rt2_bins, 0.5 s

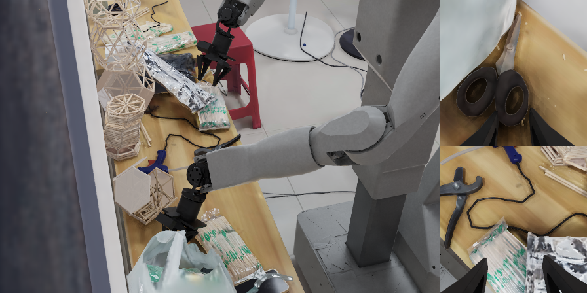R 494 -315 153, 48 41 -77, 65 -76 -1, 51. L 728 211 15, 48 31 -82, 62 -78 7, 29. Base. Head 0 57. Camera 892 1263 1215, -21 -75 -63, -96 27 0

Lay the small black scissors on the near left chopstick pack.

0 128 128 128 128 128 128 107 122 126 129 128 129 123 255 128 128 128 128 128
